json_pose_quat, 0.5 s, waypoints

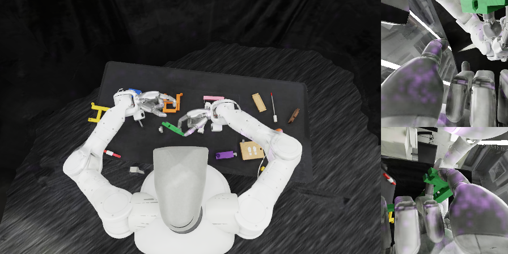R 337 18 248, -82 57 -10, -53 -68 50, 21, tips -43 -81 197, -42 -110 198, -24 -78 98, -3 -82 92, 18 -87 80. L 412 80 330, -63 -78 1, 77 -63 -13, 46, tips -48 66 199, -49 123 200, -25 75 101, -5 78 96, 15 80 86. Camera 42 -27 1288, 30 1 -96, 2 -100 -1
{"right": {"position": [0.337, 0.018, 0.248], "rotation": [0.026, -0.625, 0.398, 0.672], "gripper": 0.021, "thumb": [-0.043, -0.081, 0.197], "index": [-0.042, -0.110, 0.198], "middle": [-0.024, -0.078, 0.098], "ring": [-0.003, -0.082, 0.092], "little": [0.018, -0.087, 0.080]}, "left": {"position": [0.412, 0.080, 0.330], "rotation": [0.261, 0.614, 0.344, -0.660], "gripper": 0.046, "thumb": [-0.048, 0.066, 0.199], "index": [-0.049, 0.123, 0.200], "middle": [-0.025, 0.075, 0.101], "ring": [-0.005, 0.078, 0.096], "little": [0.015, 0.080, 0.086]}}

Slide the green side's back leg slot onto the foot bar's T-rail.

{"right": {"position": [0.339, 0.008, 0.274], "rotation": [0.027, -0.553, 0.409, 0.725], "gripper": 0.000}, "left": {"rotation": [0.260, 0.615, 0.343, -0.661], "gripper": 0.045}}
